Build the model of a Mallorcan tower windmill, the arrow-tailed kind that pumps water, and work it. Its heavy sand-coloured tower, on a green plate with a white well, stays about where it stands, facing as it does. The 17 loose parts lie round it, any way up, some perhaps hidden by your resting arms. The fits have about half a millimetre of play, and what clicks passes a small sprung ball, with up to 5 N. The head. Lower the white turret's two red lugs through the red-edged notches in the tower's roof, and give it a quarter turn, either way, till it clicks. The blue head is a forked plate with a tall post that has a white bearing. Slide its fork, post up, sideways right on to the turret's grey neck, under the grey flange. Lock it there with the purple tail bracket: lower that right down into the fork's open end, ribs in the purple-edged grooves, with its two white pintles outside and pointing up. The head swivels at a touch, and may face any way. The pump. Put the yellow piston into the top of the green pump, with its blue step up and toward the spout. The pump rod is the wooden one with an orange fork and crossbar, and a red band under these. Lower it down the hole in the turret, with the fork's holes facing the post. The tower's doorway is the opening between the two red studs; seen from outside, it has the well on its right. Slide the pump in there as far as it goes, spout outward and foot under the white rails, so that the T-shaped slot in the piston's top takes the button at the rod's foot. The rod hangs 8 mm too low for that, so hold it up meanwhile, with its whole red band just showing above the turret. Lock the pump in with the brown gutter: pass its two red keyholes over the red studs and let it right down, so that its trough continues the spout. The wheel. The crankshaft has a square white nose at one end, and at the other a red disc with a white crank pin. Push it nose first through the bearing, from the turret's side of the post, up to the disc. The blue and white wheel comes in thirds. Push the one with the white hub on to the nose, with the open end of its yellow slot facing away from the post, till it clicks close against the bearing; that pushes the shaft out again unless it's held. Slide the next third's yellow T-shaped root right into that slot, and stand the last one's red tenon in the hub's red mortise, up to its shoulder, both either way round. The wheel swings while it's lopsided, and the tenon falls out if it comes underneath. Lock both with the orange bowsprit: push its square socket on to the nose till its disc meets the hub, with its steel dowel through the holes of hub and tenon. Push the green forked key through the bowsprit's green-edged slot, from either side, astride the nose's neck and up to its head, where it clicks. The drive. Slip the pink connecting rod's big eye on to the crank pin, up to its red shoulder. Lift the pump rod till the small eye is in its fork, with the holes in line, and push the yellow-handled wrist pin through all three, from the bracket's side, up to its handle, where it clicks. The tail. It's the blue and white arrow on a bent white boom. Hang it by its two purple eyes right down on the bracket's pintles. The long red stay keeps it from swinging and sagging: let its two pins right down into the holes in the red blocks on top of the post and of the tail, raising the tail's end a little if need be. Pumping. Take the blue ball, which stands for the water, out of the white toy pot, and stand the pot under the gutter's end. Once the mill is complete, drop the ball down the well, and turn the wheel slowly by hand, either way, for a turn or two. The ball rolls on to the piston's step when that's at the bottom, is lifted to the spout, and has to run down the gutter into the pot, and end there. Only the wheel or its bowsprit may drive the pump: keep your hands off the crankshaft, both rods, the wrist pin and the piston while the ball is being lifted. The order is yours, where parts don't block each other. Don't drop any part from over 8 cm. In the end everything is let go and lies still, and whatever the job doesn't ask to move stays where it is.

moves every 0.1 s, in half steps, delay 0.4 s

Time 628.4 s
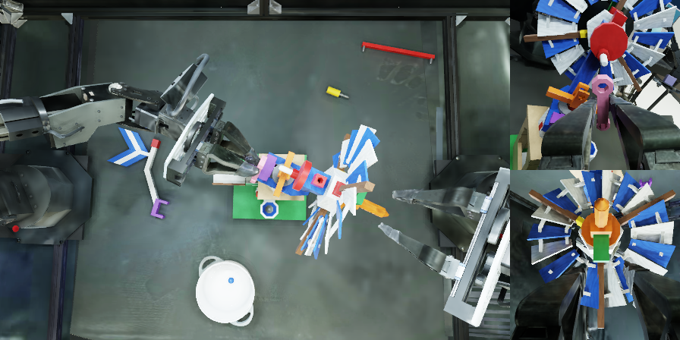C584 R536596249433567531457499410032 L499617264592506460469447421010

L506478498502502493491
L506480500500500494491
L504478499502500493491
L504480499500502494491
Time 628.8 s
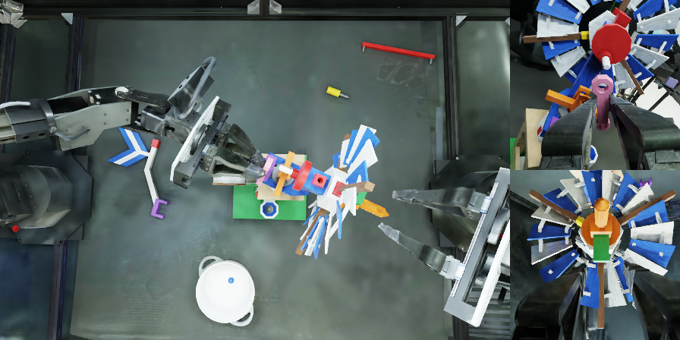C584 R536596249433567531457499410032 L501617263592506460469447421010

L503482497
L502486499
L500492500
L499494498
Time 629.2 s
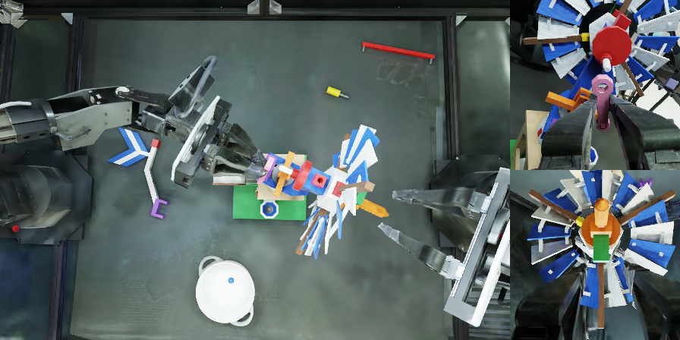C584 R536596249433567531457499410032 L501616263592505460469448421010

L499496498
hold
hold
hold
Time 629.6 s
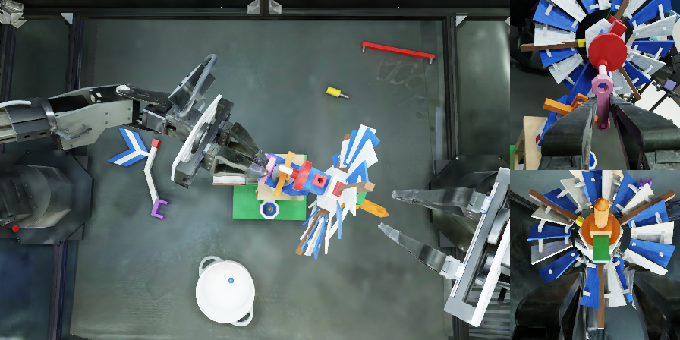C584 R536596249433567531457499410032 L502615263591504460467448421010

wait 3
L506500498
L512498495501500502491
L512498495
L507502496
L504502502
L503504500
hold
L501506502
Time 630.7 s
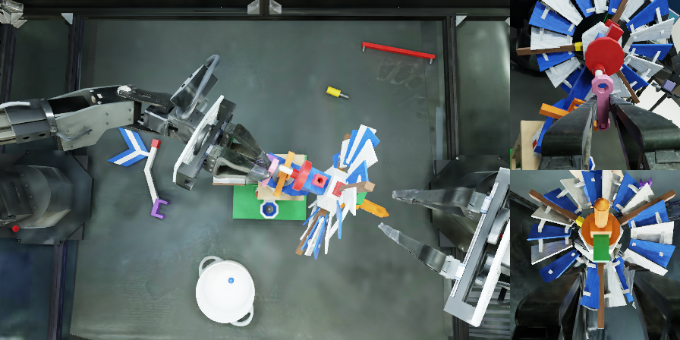C584 R536596249433567531457499410032 L503614262591504460467449421010

hold
hold
hold
hold
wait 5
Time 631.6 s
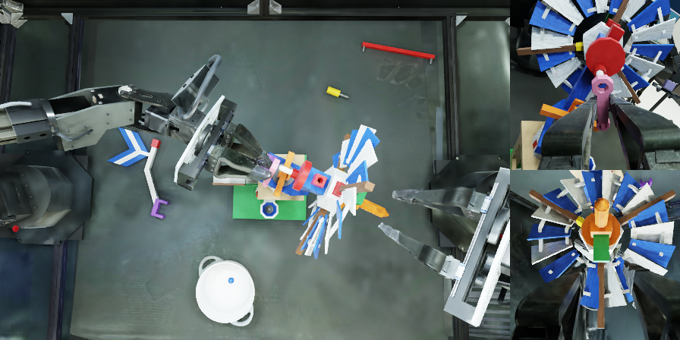C584 R536596249433567531457499410032 L503614262591505460468448421010

hold
hold
L504500499
L509500498
L509500495
L510500494
L510500494
L512500495
L507500496
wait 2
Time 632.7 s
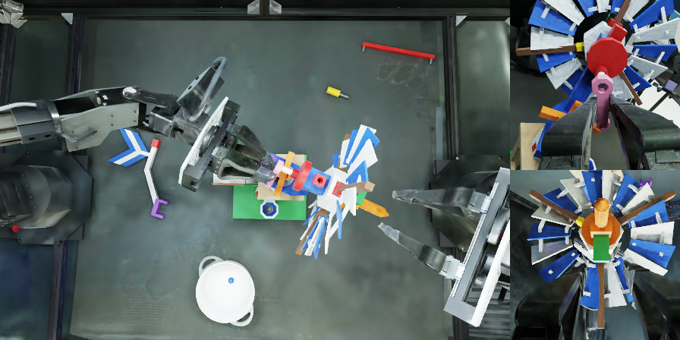C584 R536596249433567531457499410032 L505615261591505460468448421010

hold
hold
hold
hold
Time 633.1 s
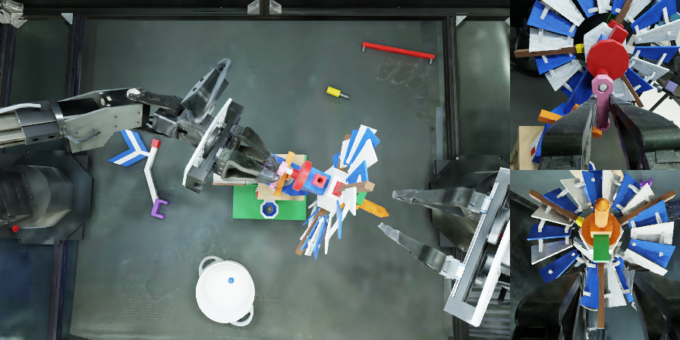C584 R536596249433567531457499410032 L506615261591505460468448421010

L506500498
L510500494
L512500495
L510500496
L509500498
L506500498
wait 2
